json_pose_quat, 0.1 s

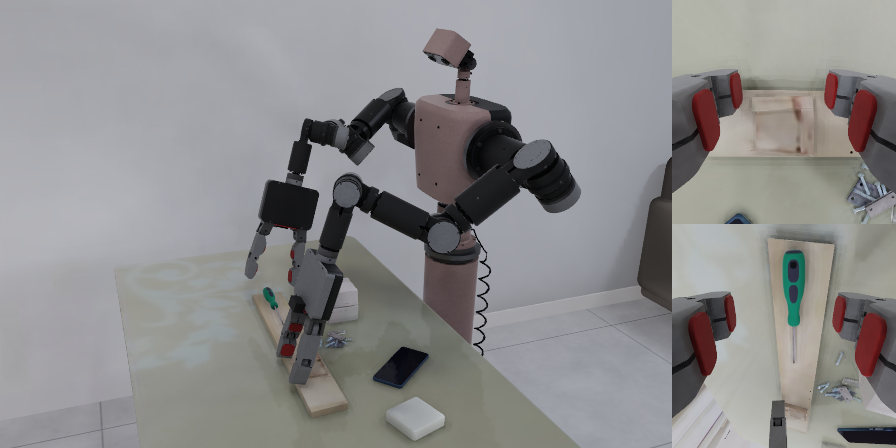R 543 -20 86, 31 19 -93, -95 9 -30, 106. L 597 343 35, 31 -2 -95, -5 -100 0, 93. Camera 952 1615 857, -32 -88 -34, -94 34 0
{"right": {"position": [0.543, -0.020, 0.086], "rotation": [0.183, -0.672, 0.717, -0.038], "gripper": 0.106}, "left": {"position": [0.597, 0.343, 0.035], "rotation": [0.004, 0.987, -0.025, 0.159], "gripper": 0.093}}

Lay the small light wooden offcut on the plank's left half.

{"right": {"rotation": [0.184, -0.672, 0.716, -0.037]}, "left": {"position": [0.597, 0.343, 0.042], "gripper": 0.106}}
